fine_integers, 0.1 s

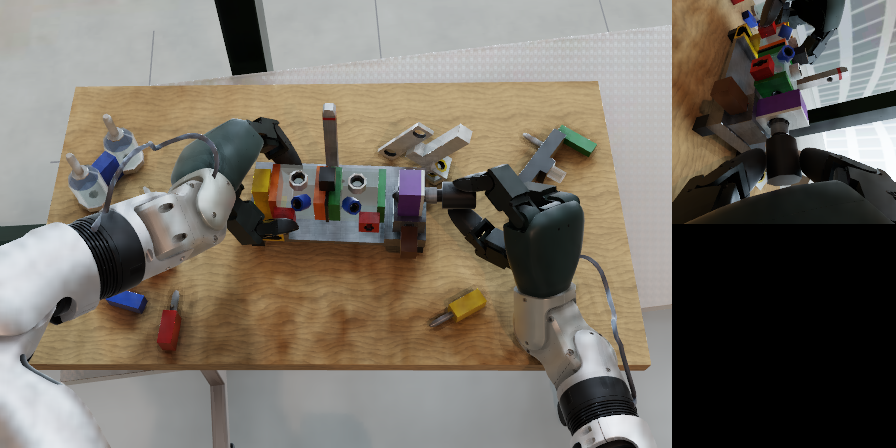R 361 -94 168, 58 79 -18, 34 -4 94, 25, tips -26 62 123, -24 94 121, -53 37 50. L 365 67 166, -3 -72 -70, 100 -4 1, 53, tips 22 49 121, 24 111 119, 49 35 46. Camera 1 3 803, 46 3 -89, 1 -100 -3
36071,-9443,16766,10107,20203,18631,2478,-2598,6171,12343,-2394,9359,12072,-5253,3695,5023,36511,6738,16581,17924,17130,-7511,5283,2221,4926,12095,2403,11091,11855,4909,3468,4648

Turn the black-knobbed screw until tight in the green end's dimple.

36071,-9449,16732,10126,20214,18592,1343,-2598,6171,12343,-2394,9359,12072,-5252,3696,5019,36518,6740,16599,17932,17134,-7503,818,2218,4944,12084,2412,11129,11857,4908,3468,4644
